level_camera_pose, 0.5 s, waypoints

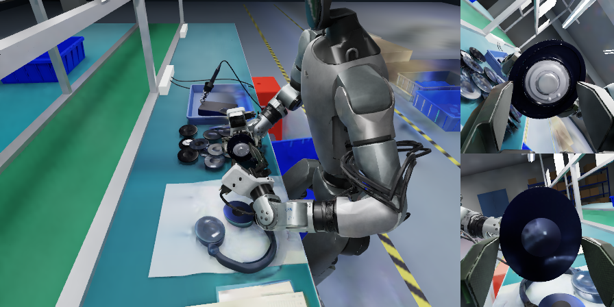R 31 395 569, -4 -32 -95, -97 23 -4, 68. L 34 392 543, -33 -25 91, 63 -77 2, 54. Camera 555, 1 58 81, 100 -1 0
R508599392496468405403523496068 L509598386467475591563423502054

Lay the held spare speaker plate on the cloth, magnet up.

R508599392496468405403523497028 L508597387467475591564423502044
